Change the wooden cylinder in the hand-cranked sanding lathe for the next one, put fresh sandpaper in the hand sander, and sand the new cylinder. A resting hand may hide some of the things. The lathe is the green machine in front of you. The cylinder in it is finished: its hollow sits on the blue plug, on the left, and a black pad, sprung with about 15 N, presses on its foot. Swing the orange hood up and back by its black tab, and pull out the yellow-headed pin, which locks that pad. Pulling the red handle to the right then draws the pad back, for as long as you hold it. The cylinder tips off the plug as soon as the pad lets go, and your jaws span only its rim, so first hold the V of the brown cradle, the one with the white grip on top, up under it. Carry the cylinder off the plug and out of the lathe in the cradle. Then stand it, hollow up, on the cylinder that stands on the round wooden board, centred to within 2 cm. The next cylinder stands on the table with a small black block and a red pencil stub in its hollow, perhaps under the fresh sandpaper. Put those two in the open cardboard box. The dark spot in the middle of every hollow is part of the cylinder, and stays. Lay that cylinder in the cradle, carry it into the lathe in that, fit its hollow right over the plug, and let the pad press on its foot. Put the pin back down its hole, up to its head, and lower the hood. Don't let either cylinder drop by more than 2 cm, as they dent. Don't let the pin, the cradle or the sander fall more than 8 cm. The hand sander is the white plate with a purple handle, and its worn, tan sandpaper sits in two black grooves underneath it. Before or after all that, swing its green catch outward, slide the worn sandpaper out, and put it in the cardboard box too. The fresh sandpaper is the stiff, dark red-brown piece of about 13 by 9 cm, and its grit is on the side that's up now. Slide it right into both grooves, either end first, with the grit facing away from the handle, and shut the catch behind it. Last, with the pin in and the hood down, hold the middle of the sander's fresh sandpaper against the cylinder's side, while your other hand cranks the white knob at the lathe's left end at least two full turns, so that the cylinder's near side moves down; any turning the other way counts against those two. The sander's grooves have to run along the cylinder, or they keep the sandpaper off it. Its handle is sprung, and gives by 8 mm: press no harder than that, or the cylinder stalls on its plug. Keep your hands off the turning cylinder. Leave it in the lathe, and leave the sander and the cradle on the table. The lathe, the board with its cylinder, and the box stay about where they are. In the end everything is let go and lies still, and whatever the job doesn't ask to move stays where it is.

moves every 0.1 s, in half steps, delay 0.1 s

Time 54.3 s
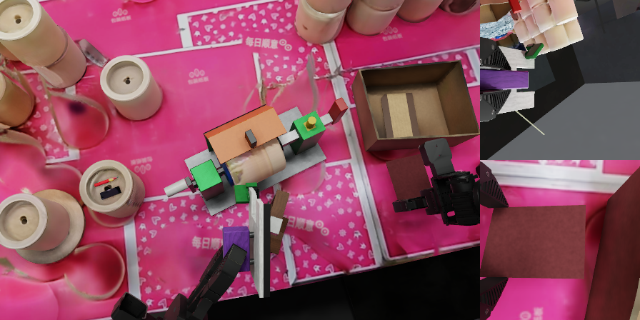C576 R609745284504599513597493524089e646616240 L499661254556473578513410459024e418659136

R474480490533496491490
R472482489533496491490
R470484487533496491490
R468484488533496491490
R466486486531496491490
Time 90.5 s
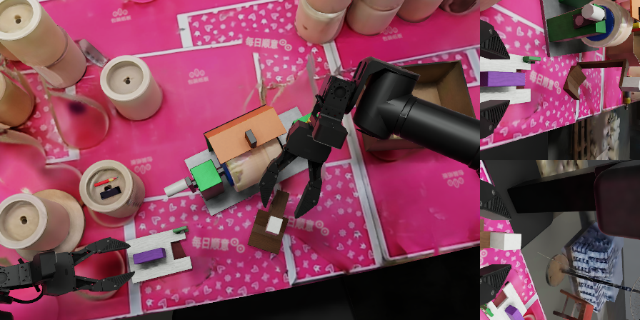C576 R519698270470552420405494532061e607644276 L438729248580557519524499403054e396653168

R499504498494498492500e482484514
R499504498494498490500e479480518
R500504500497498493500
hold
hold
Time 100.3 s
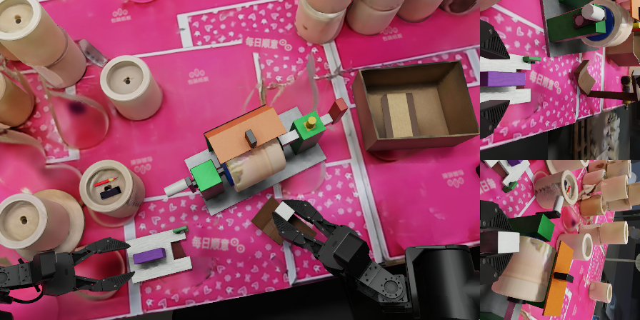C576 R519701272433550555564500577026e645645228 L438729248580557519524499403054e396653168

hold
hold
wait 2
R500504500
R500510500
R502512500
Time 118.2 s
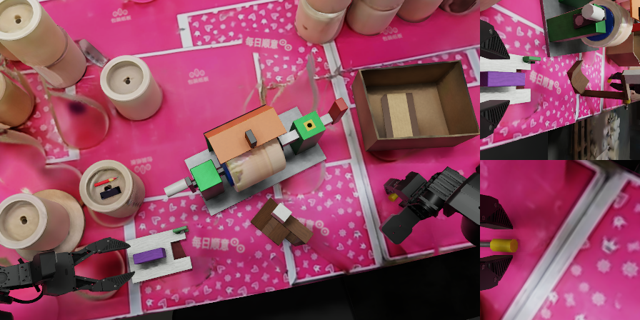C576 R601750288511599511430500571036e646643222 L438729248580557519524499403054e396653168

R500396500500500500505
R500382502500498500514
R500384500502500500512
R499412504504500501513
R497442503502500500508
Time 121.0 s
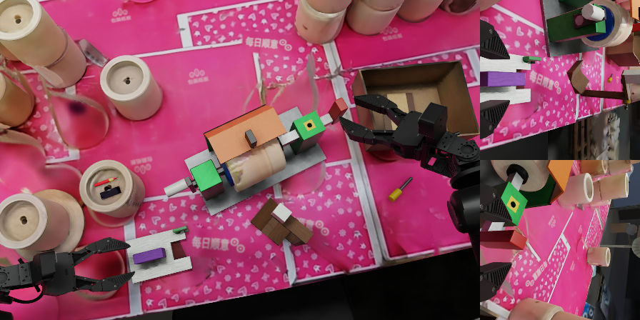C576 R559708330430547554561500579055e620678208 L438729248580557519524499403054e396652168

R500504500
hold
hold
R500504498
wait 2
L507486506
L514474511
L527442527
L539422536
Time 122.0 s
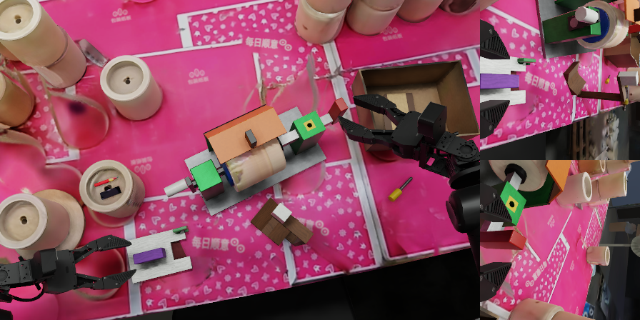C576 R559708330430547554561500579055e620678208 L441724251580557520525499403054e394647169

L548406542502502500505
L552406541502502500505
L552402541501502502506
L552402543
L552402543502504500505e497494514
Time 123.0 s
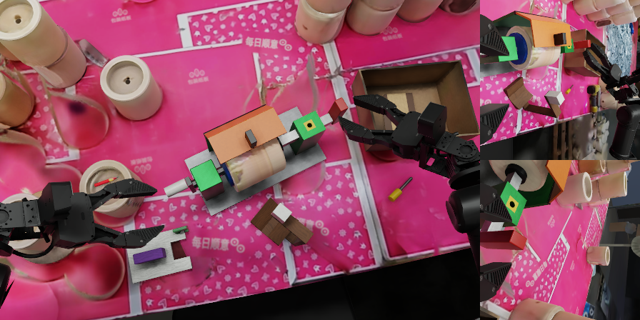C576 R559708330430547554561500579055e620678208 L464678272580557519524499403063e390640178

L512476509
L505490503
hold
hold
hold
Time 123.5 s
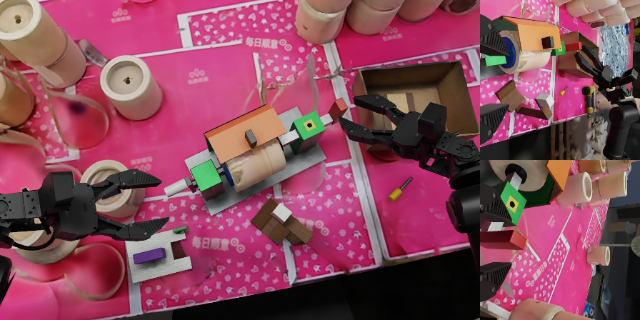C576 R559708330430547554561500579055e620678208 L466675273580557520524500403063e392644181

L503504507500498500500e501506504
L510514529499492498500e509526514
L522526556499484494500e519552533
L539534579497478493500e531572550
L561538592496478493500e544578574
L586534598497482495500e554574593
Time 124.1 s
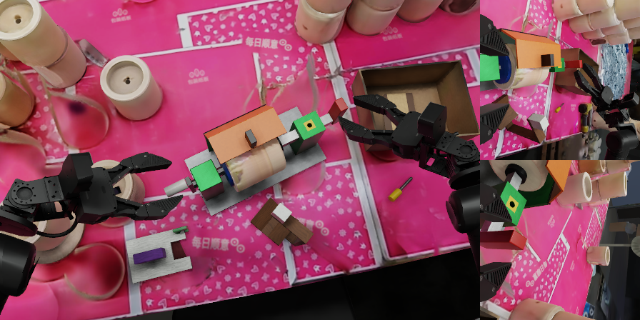C576 R559708330430547554561500579055e620678208 L474682289578555530538497408063e398655191

L605532596496488501500e565564608
L618522585497492505500e572546615
L619512573500496508500e573528609
L608506556501500513500e568514596
L586502538501500513500e555502574
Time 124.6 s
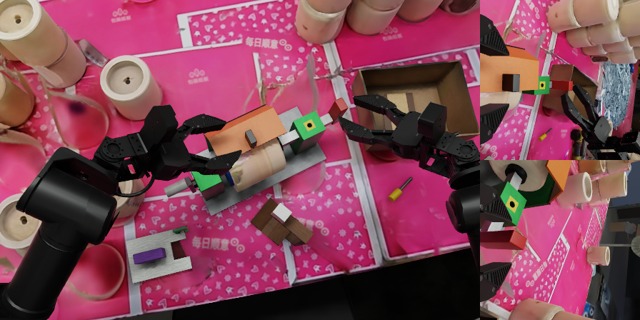C576 R559708330430547554561500579055e620678208 L501689309572560535545497411063e413667214

L552496522503500507500e533498545
L519500508e511498515
L499502504
hold
L498502501
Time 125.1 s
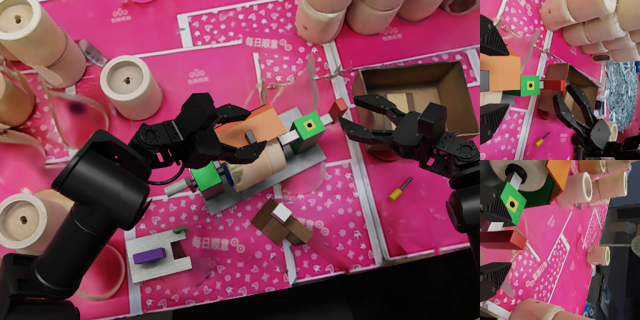C576 R559708330430547554562500579055e620678208 L508688312571561536545500411063e419667222

L498502501
L498502501
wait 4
L498506501
L497512503
L495530505
L495546505
L492546508
L491536514
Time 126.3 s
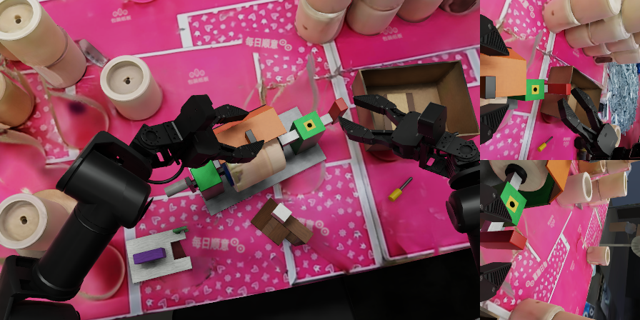C576 R559708330430547554562500579055e620678208 L507694314571561536545500411063e419668222

L486504524
L485480529
L478464542
L475464546
L475468547
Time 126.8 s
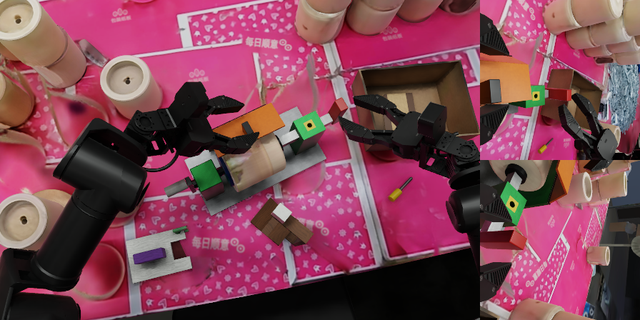C576 R559708330430547554562500579055e620678208 L504691320572561534544499410064e420665226

L472474549
L472480551
L472486549
L472492549
L472496549
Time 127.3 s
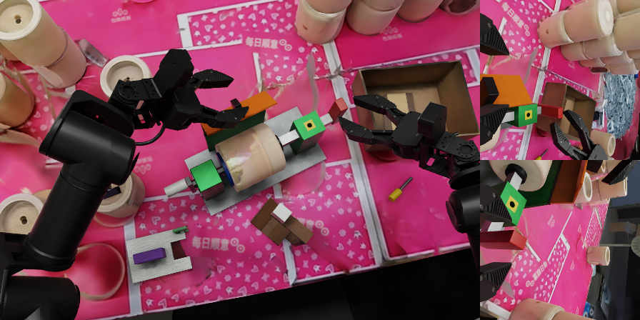C576 R559708330430547554562500579055e620678208 L498686331571561535544500410064e422659233

L472502551
L472506549
L473512547
L475514547
L475518544
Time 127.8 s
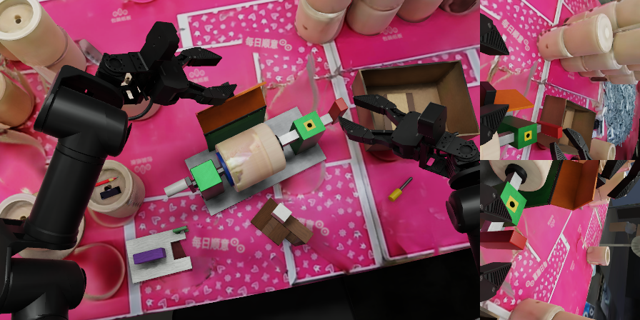C576 R559708330430547554562500579055e620678208 L492686343571561535545500411064e426654239

L478520540
L483518527
L490514518
L496508509
L500506502
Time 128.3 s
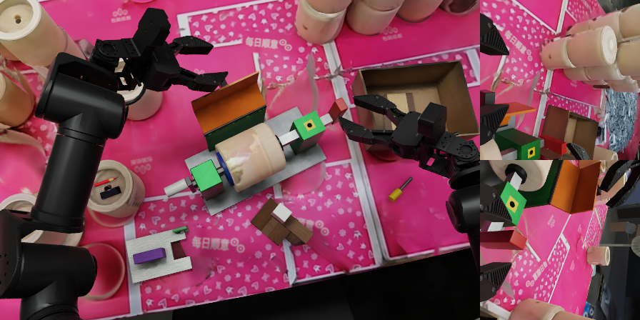C576 R559708330430547554562500579055e620678208 L489689350571561536545500411064e430652243

L501498494
L503492488
L499466477
L496446472
L494444480
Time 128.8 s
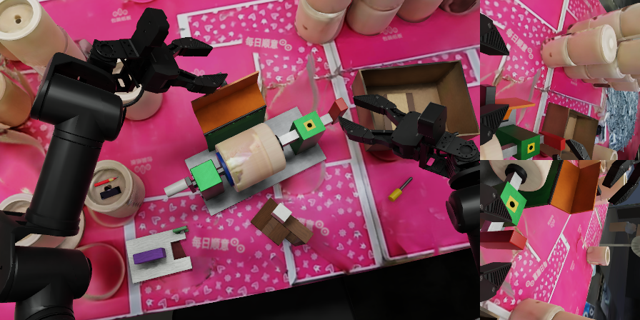C576 R559708330430547554562500579055e620678208 L488684346570562535546499411064e427651242

L494456488
L496476493
L499490498
hold
hold
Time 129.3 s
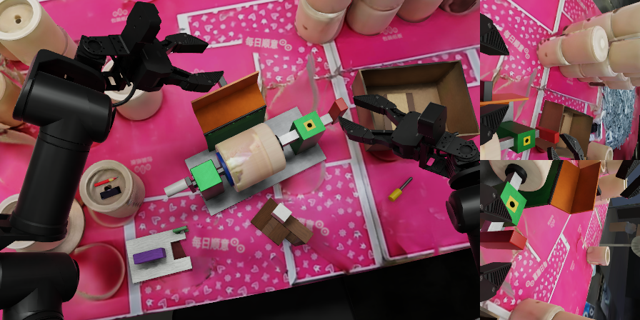C576 R559708330430547554562500579055e620678208 L487679345570561536545500411064e423650240

hold
L507498487
L512498474502498499500
L517500453505494495500
L525502436506492493500
L525502436503494495500
L527500437504494493500
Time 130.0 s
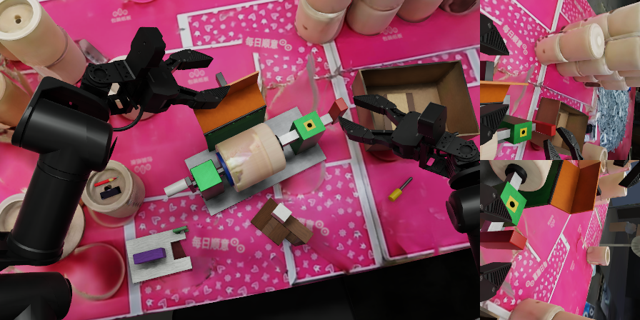C576 R559708330430547554562500579055e620678208 L491678333570558541550501413064e418658230

L526498434506492493500
L527502428506492493500
L529500429506492493500
L527500428506490493500
L527500428506490493500
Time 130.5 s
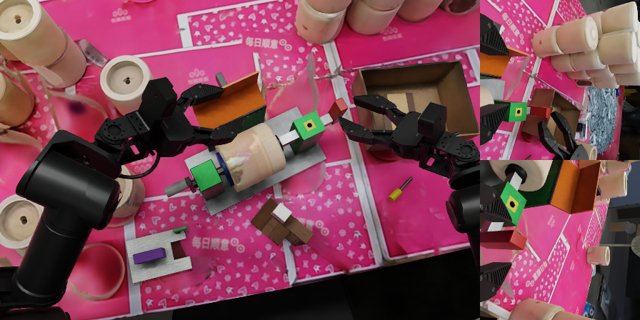C576 R559708330430547554562500579055e620678208 L498678317570551550558502418064e416669216

L527504428504492493500
L527508428504492493500
L526508432505492495500
L527514430505492495500
L527516430504492493500
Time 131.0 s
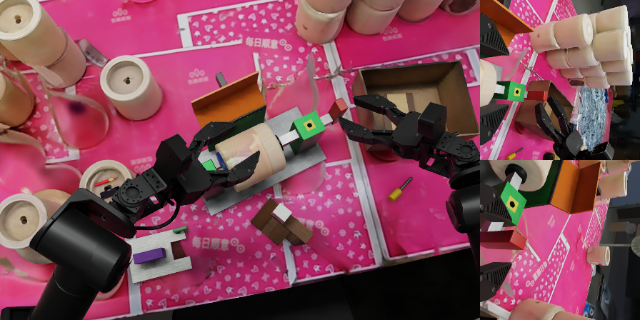C576 R559708330430547554562500579055e620678208 L504679300568545559564503424064e418678198

L524520434504492493500
L523524436504492493500
L526530434503492495500
L525530436501494494500
L528534435502494492500
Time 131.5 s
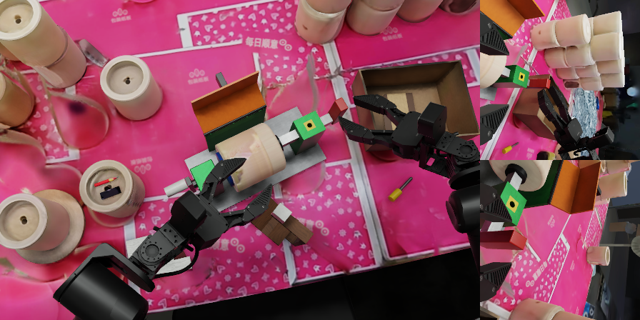C576 R559708330430547554562500579055e620678208 L510685285565538565570502429064e420681178

L525540438501492494500
L528546435499494494500
L525540444501496494500
L519538453
L514534464499498498500
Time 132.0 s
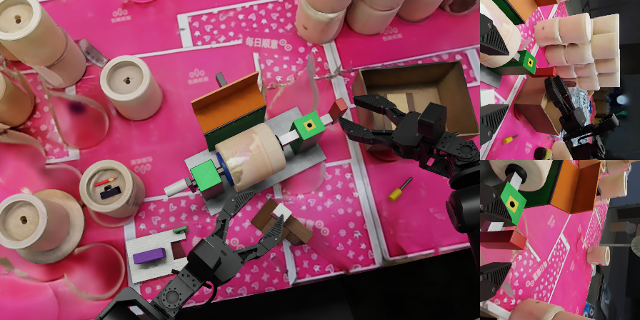C576 R559708330430547554562500579055e620678208 L514692274563533570574502433064e420679162

L510526474500496498500
L510524476
L507518479499498498500
L506514485
L505514489
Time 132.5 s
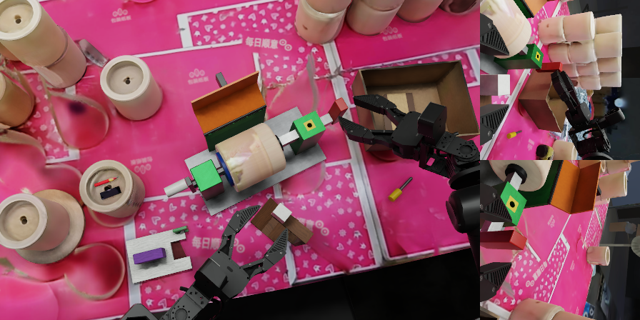C576 R559708330430547554562500579055e620678208 L517697268562532572576500435064e420676156

L504512491
L502510490500498498500
L502510490
L505514489
L504508493
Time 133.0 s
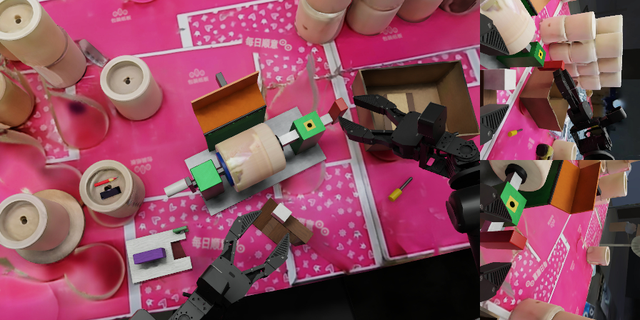C576 R559708330430547554562500579055e620678208 L517699266561531573576500435064e421676154

L501504496
hold
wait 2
L501504502
L504508507
L512514519
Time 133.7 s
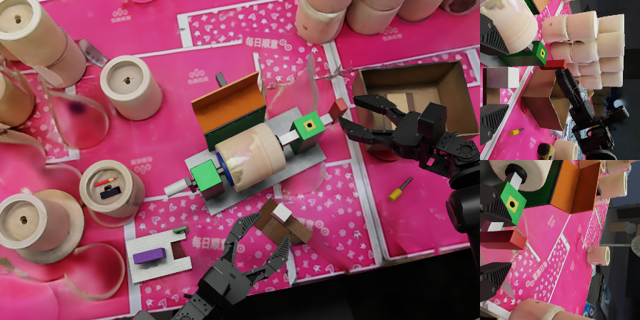C576 R559708330430547554562500579055e620678208 L518700266561531573576500436064e422676154

L515518524
L512514519
L511512515
L513510513
L512510511
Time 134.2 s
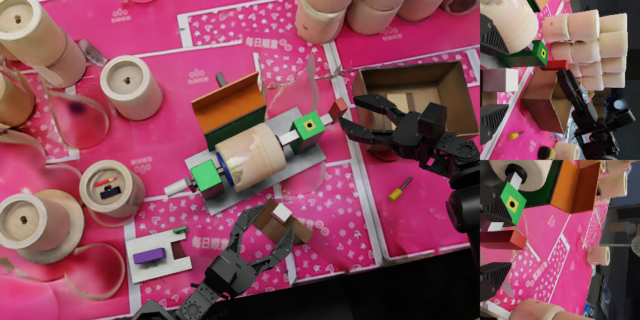C576 R559708330430547554562500579055e620678208 L520704271561531573577500436064e425680157

L510508509
L508506508
L506504508
L506506508
L509506506
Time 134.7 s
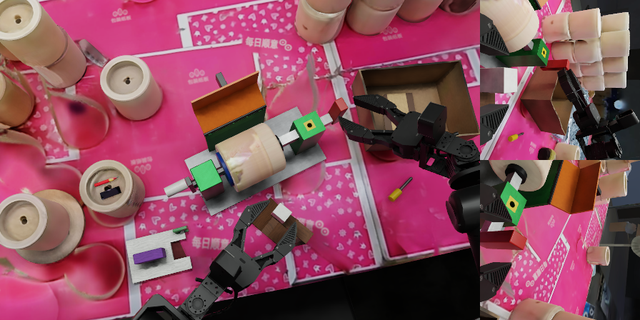C576 R559708330430547554562500579055e620678208 L522705273561531573577500436064e427682159

L509506506
L505502503500500500460
L503500503500500500460
L502498500500500500460
L502498500500500500463
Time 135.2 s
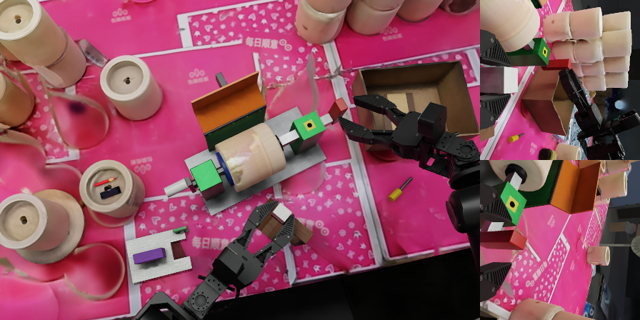C576 R559708330430547554562500579055e620678208 L523707274561531573577500436034e428683160

L502498500500500500469
L502498500500500500469
L502498500500500500469
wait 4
L502490500
L502480500
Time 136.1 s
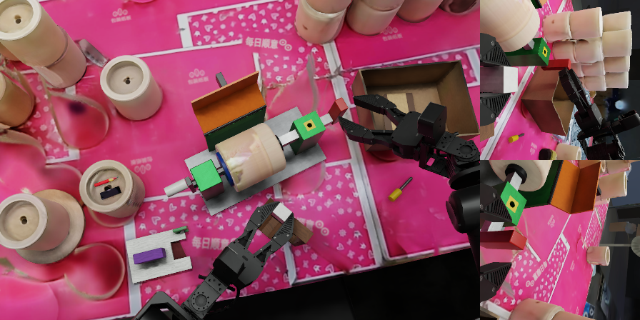C576 R559708330430547554562500579055e620678208 L523706273561532573577500436032e428683161

L501468506502510499490
L497460514502518499490
L490472524504526501490
L494482525504530501490
L488494524503520503490
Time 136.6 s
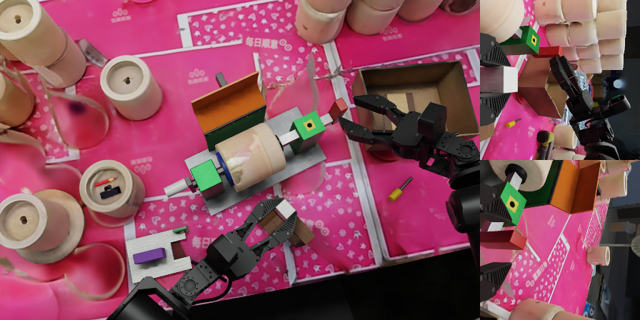C576 R559708330430547554562500579055e620678208 L524701275572531562565499424032e424683167

L492496519502516500490
L495498513500516500490
L492498517501514502490
L492498517502516500490
L495498513502512500490
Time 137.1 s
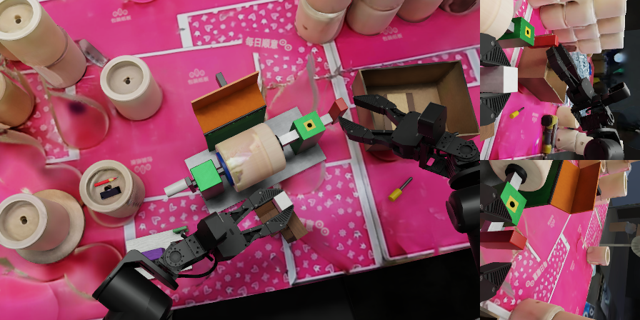C576 R559708330430547554562500579055e620678208 L523700278581531549552499415032e421683176

L495500511502510500490
L501498506500512500490
L498498508500506500490
L499496506
hold
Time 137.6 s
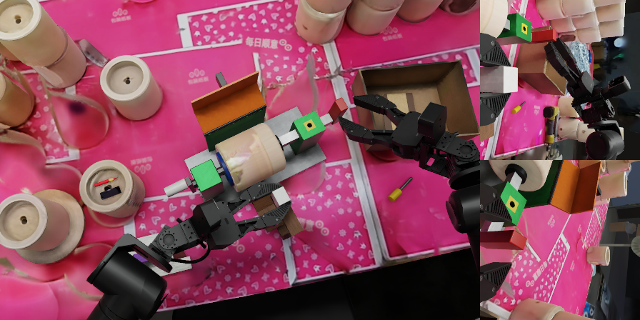C576 R559708330430547554562500579055e620678208 L523700280585531543545500411032e420683182

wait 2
L496500507
L492502515
L484504533500500502490
L476504550
L469502565
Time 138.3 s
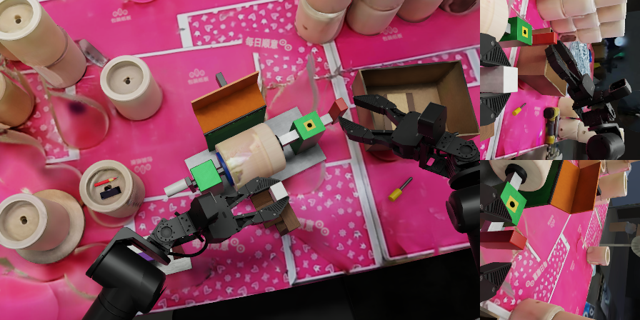C576 R559708330430547554562500579055e620678208 L520701285585532542544500410032e421683186

L466502568501498502490
L466498568
L466496568
L467492560
L472490551
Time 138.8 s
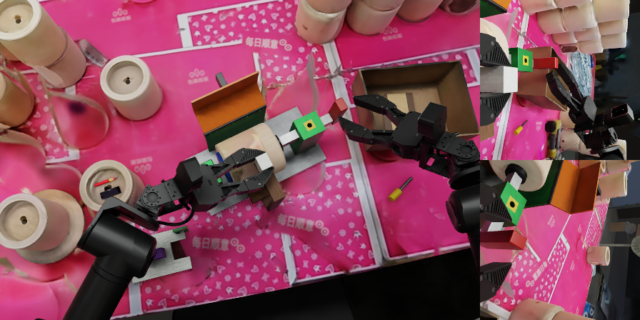C576 R559708330430547554562500579055e620678208 L513701299585532542544500410032e422683195

L483492531
L486492525
L486490525
L488490526
L492484515
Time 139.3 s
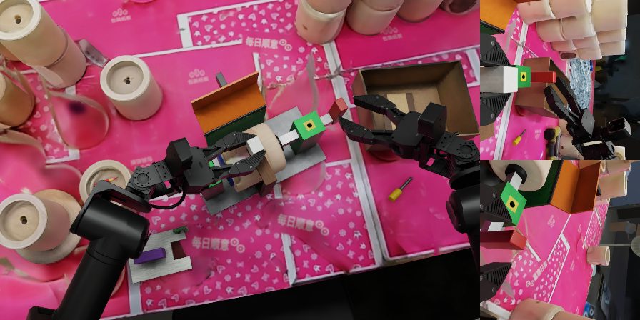C576 R559708330430547554562500579055e620678208 L509699308585532543545501411032e423682201

L495480505
L497476503
L495478503
L495482503
L495486503
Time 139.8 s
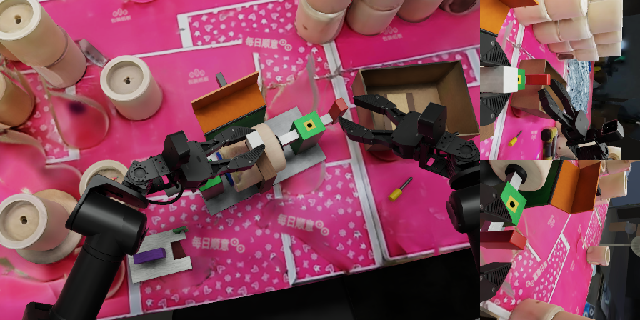C576 R559708330430547554562500579055e620678208 L509694308585532542545500411032e422681203

L496494501
L496496501
L496498501
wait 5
R492506506
R485512513
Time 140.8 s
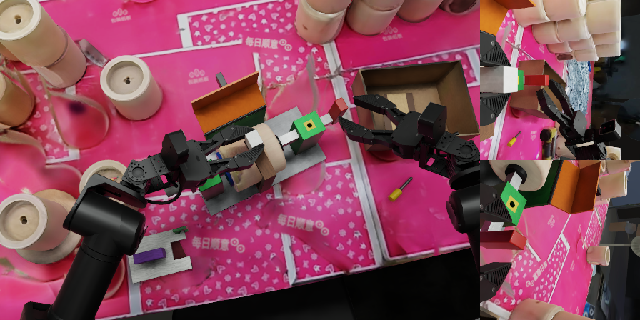C576 R559709330430547554562500579055e619679209 L509694308585532543545500411032e422681203

R477512517
R477512517
R485506511
R485508511
R482510516
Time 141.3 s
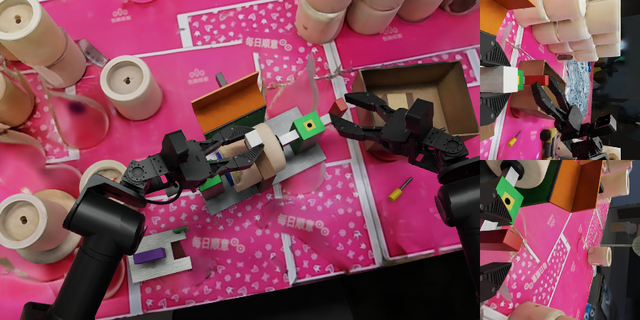C576 R554711333430547554562500579055e617680212 L509694308585532543545501411032e422681203

R480510514
R501504515
R517500514
R527498517
R529496517
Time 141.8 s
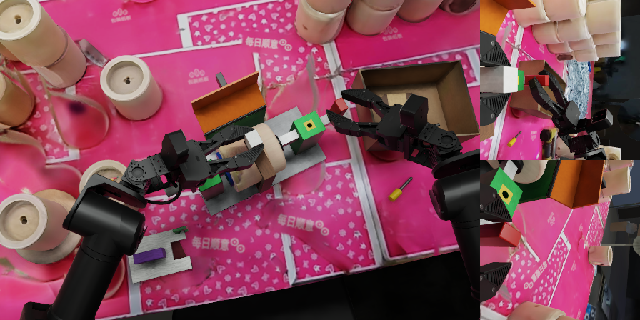C576 R554713336430547554561501579055e616681215 L509694308584532543545501411032e422680203

R529498517
R529498517
R534496520503506497500
R542496524503506495500
R547496527503506495500
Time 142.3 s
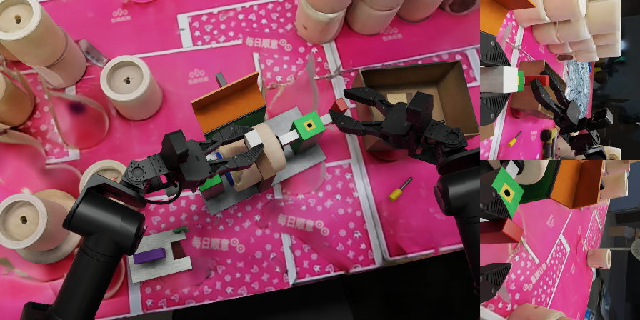C576 R555713336428546551559503581057e617680216 L509694308584532543545501411032e422680203

R549496530503506495500
R549496530503508495500
R547496527503508495500
R545496527503508495500
R545496527503508495500
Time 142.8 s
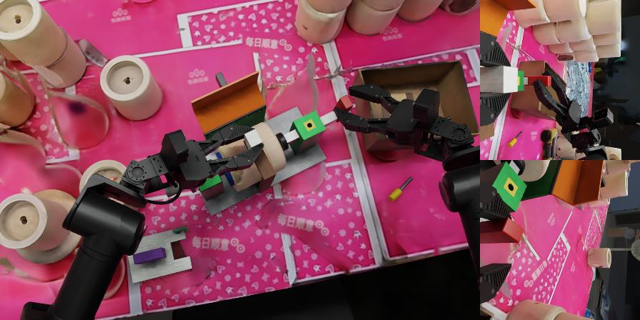C576 R558713338427546551558502581058e618679217 L509694308584533543545501411032e422680203

R545496527503508495500
R543496526503508495500
R541496526503508495500
R541496526503508495500
R541496526503508495500
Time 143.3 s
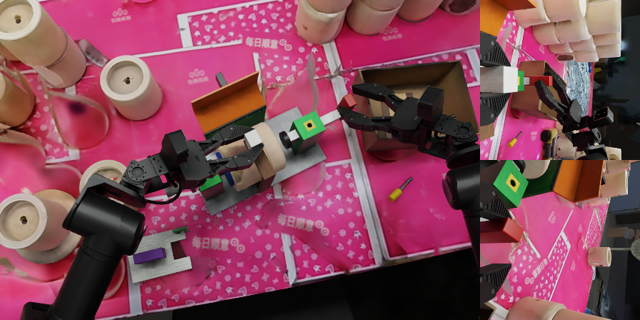C576 R560713339427546551558502581058e619679218 L509694308584533543545501411032e422680203

R543496526503508495500
R543496526501508494500
R543496526501508494500
R545496527503510495500
R545496527503510495500
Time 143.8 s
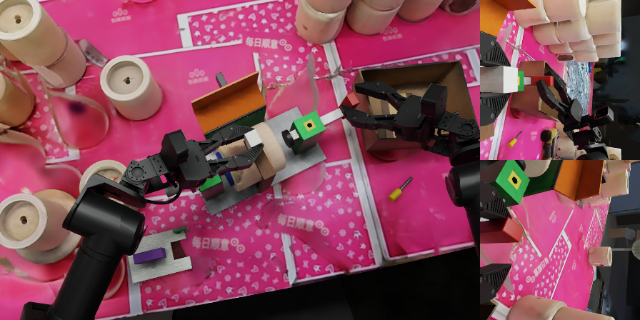C576 R562713340427546550558503581058e619678219 L509694308584532543545501411032e422680203

R545496527503508495500
R541496526503508495500
R540496524503510495500
R538496523503510495500
R536496523503508495500
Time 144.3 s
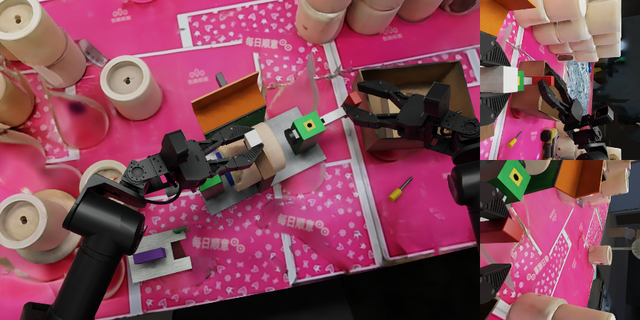C576 R563713340427546551558503581058e619678220 L509694308584532543545501411032e422681203

R534496522503508495500
R536496523503508495500
R534496522503508495500
R534496522503508495500
R534496522503508495500
R534496522503508495500 L503500503
R534496522503508495500 L507500504
R534496522503508495500 L513500507
R534496522503510495500 L519502508
R534496522503510495500 L521502509
R534496522503508495500 L521502507
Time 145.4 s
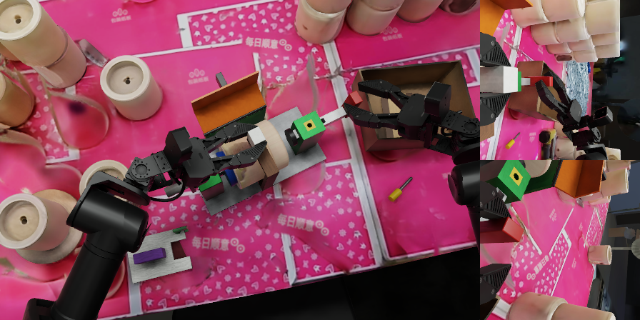C576 R563713341427546551558503581059e620678220 L511693310584532543545501411032e423681204

R534496520503508495500 L517502506
R534496520503508495500 L513502505
R534496522503508495500 L513502505
R534496522503508495500 L513502505
R534496520503508495500 L512502503
